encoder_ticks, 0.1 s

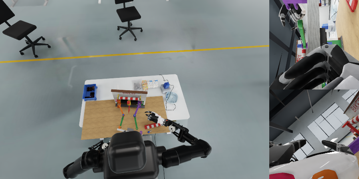R joints 20 -62 32 108 12 11 -2, 337 -128 292, 19 90 40, 74 13 -66, 31, tips -25 118 189, -26 169 196, -32 130 140, -50 131 137, -69 135 136. L joints 14 28 -37 -119 -6 32 6, 219 56 147, 72 -69 12, 15 -1 -99, 23, tips 25 125 189, 26 170 194, 33 132 138, 50 134 137, 68 137 134. Camera 8 -25 1314, 49 -1 -87, -2 -100 0
2278,1344,2417,3273,2189,2179,2023,31,-25,118,189,-26,169,196,-32,130,140,-50,131,137,-69,135,136,2207,2367,1626,697,1984,2409,2117,23,25,125,189,26,170,194,33,132,138,50,134,137,68,137,134

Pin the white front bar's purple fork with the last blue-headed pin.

2278,1344,2417,3273,2189,2179,2023,37,-25,119,189,-26,168,196,-32,130,140,-50,131,137,-69,135,136,2202,2359,1630,711,1987,2402,2116,0,25,125,189,26,170,195,33,132,138,50,134,137,68,137,134
